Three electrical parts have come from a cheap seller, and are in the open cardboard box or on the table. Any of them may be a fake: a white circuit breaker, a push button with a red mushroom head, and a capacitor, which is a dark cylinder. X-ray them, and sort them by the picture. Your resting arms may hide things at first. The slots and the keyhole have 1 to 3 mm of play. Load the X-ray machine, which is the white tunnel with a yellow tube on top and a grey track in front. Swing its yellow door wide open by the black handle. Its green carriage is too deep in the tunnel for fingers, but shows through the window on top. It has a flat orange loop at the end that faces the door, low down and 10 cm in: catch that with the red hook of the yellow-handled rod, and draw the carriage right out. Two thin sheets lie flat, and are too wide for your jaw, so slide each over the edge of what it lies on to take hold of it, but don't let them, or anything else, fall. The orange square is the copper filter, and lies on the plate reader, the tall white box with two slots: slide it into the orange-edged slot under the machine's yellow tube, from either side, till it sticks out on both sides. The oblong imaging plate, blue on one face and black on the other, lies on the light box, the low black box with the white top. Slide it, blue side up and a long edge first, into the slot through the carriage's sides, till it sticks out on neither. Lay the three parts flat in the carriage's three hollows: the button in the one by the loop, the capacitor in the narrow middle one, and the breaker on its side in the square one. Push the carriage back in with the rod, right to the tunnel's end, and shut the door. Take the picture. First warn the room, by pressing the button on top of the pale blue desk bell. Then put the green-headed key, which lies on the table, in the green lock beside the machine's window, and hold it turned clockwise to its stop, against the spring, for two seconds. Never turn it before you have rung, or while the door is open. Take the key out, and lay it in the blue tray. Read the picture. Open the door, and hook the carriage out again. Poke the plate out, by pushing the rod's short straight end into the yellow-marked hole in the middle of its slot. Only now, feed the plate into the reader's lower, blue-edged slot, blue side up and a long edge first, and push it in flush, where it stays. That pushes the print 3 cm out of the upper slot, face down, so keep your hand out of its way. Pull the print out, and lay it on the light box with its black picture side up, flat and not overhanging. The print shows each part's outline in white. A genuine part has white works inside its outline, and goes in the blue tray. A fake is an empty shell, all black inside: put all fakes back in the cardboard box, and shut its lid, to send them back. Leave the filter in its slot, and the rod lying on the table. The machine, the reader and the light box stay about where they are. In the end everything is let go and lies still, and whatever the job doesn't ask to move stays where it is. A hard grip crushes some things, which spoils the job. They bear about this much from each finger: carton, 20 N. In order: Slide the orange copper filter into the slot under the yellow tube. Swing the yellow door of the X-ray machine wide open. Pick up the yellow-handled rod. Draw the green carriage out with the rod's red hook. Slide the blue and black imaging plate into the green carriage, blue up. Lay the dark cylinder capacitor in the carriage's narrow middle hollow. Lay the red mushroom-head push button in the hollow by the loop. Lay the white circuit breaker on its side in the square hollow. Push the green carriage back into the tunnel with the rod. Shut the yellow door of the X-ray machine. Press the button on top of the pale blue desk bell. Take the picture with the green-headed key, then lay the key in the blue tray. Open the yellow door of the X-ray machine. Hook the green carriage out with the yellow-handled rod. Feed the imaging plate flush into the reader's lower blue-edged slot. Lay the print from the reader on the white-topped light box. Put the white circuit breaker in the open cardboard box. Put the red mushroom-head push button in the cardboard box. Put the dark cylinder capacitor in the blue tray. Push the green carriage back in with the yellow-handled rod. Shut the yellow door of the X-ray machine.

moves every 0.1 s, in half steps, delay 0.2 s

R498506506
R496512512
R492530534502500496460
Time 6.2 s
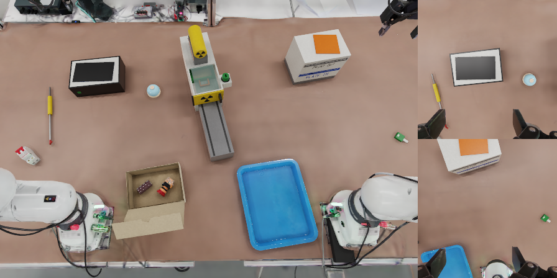C570 R634646379498599489600502493085e635592269 L378652416498600506600501501084e374596294

R486546556502500494460
R479574588504500490461
R475594610504502486475
R473616634504502482490
R469626648504500480500
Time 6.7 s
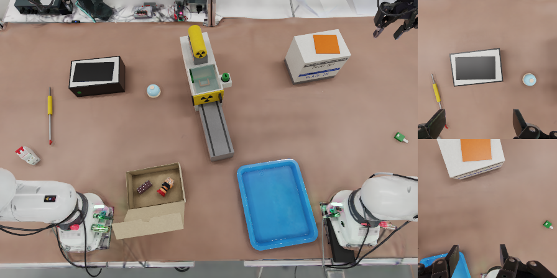C570 R631654388499600491600500494045e635593277 L378652416498600506600501501084e374596294

R467628658506498480500
R465626666506498482500
R465624668508498484500
R467622670508498486500
R469618660508496488500
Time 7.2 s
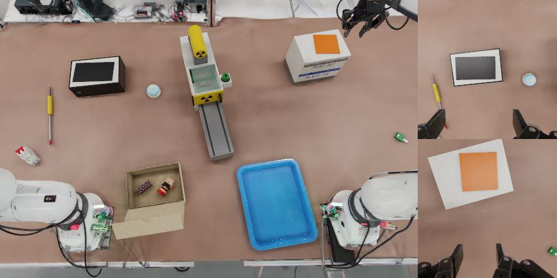C570 R624680414509599494599491496045e633598299 L378652416498600506600501501084e374596294

R471614648508496490500
R477598620508498492500
R485584594508500492500
R494554562506500494500
R500530540506502494500
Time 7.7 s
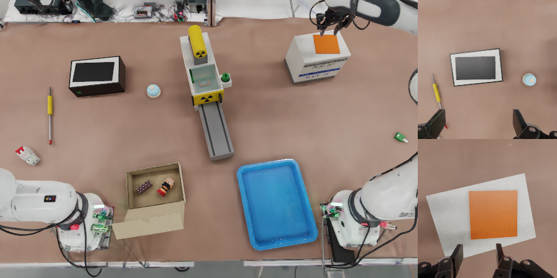C570 R619704437512599497599488499045e632610321 L378652416498600506600501501084e374596294

R504506524504502494500
R506492516504502494500
R506488514504502494500
R506488512504502494500
R506490510504502494500
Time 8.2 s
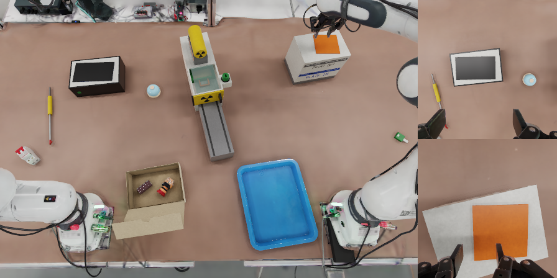C570 R618709440512599498599488499045e631615326 L378652416498600506600501501084e374596294

R506492508504502494500
R504494508502502494500
R502496506
R502498504
hold
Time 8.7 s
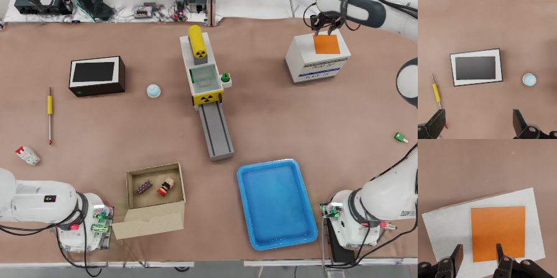C570 R618708442515599499599485499045e631615326 L378652416498600506600501501084e374596294

hold
hold
hold
hold
hold
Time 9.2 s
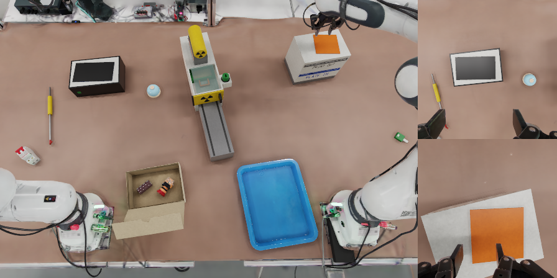C570 R619708442515599499599485498045e630615327 L378652416498600506600501501084e374596294

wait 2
R498504498
R498510498
R498524498
R498536498
R498548500
R498556500
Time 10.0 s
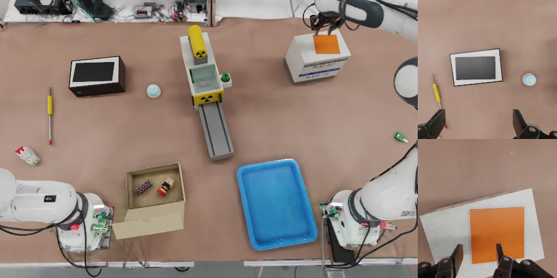C570 R619709442515599498599485498045e630616327 L378652416498600506600501501084e374596294

R498554500
R500548498
R500536496
R500526496
R502516496
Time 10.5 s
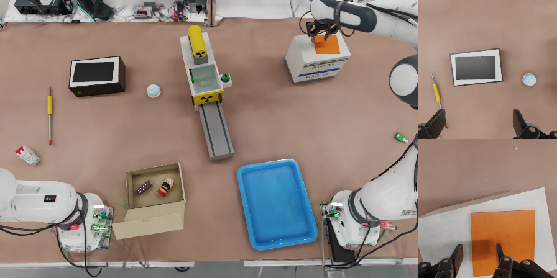C570 R618718442515599497599485499045e630619330 L378652416498600506600501501084e374596294

R502510496
R502508496
R502506496
R502504494
R502502494
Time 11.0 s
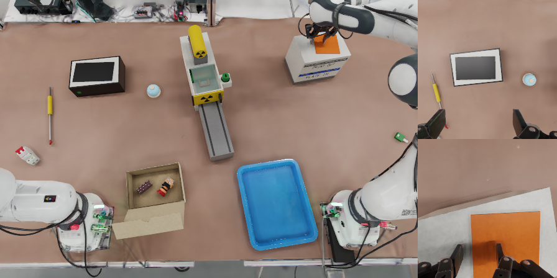C570 R618721442515599498599485499045e630619330 L378652416498600506600501501084e374596294

R502500496
R502498494
R502496494
R504496494
R508496494
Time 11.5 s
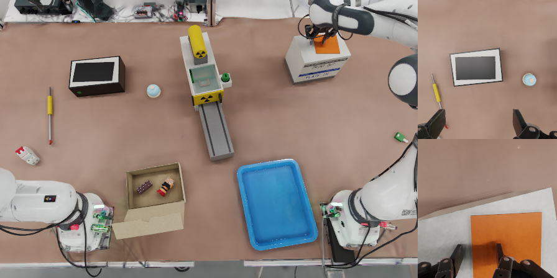C570 R618721442515599499599485498045e630619330 L378652416498600506600501501084e374596294

R512496496
R514496498
R516498498
R520498500
R522498500
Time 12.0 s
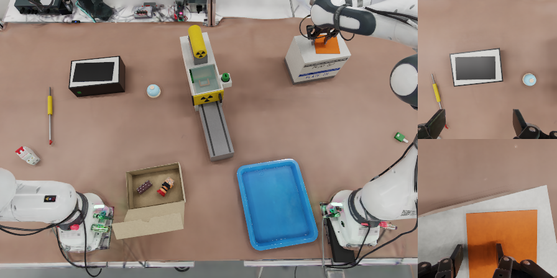C570 R620721442516599499599484498045e630618329 L378652416498600506600501501084e374596294

R526498500
R530500500
R534500500
R536502500
R536502500500494504500
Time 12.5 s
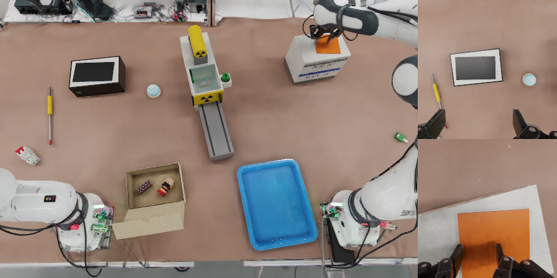C570 R624720442516599499599484496045e631617329 L378652416498600506600501501084e374596294

R536502500500494504500
R534502498498494504500
R534502498498494502500
R532502498498492504500
R532502500498492504500
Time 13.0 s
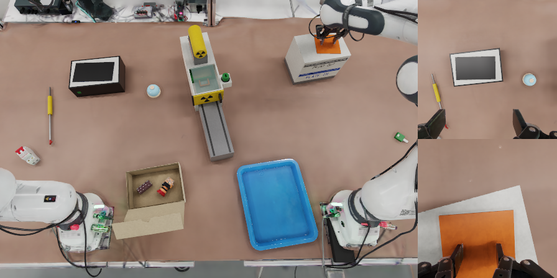C570 R630720441516599500599484495045e633616328 L378652416498600506600501501084e374596294

R530502500498492504500
R528502500498494504500
R522502500498494504500
R516502500498494504500
R510502500498494504500
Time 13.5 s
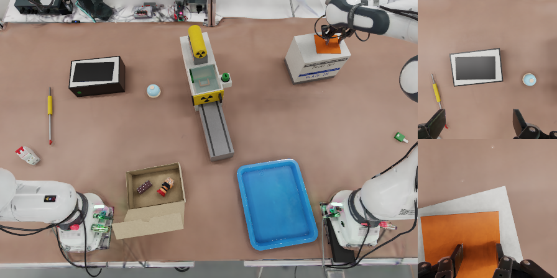C570 R636720441517599500599483496045e635616328 L378652416498600506600501501084e374596294

R506502500498494504500
R502502500498494504500
R502502500498494504500
R500498500498496504500
R498494500
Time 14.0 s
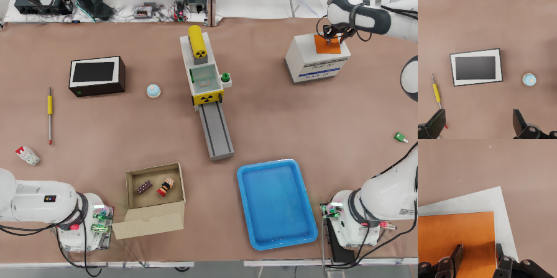C570 R637720441517599500599483497045e635616328 L378652416498600506600501501084e374596294

R500478500
R504462500
R520440498506500510500
R536426496512502518500
R546424490526508534482
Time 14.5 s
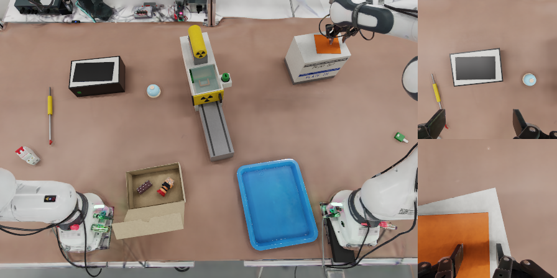C570 R640717442517599501599483498045e637614325 L378652416498600506600501501084e374596294

R550432482538512546482
R546450472546520556483
R540464462548526560500
R528478458544530560500
R522486462538534556500
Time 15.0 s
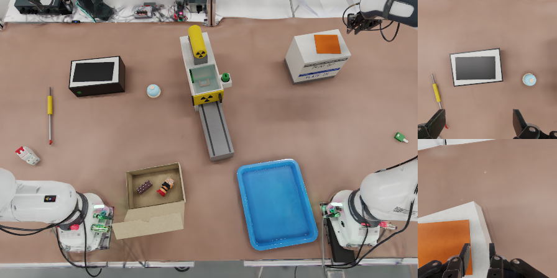C570 R651706443491597524599512490027e643606315 L378652416498600506600501501084e374596294

R516490468530534556500
R512488474526534556500
R514488480526534564500
R518486484526534568500
R524488480526530580500
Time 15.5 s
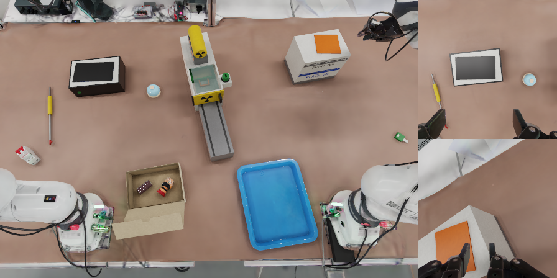C570 R657706436466581548583550476027e648601304 L378652416498600506600501501084e374596294

R526488480527528590500
R530494484535522600500
R536506492543516606500
R530534510547508596500
R524558528548504584500
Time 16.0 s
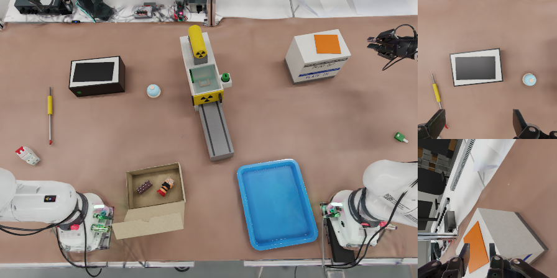C570 R662706427440545566540589476027e658603304 L378652416498600506600501501084e374596294

R510572548540502562500
R498574566532502544500
R494552570522502526500
R496526566516502516500
R500498556512504508500
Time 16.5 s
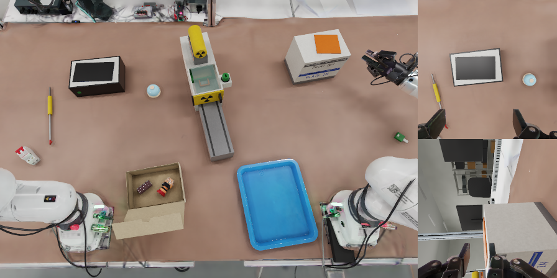C570 R663722426431507572504600494027e677617313 L378652416498600506600501501084e374596294

R504480548510504506500
R504474540508504504500
R504476534508504504500
R504480532508504504500
R504480530506504504500
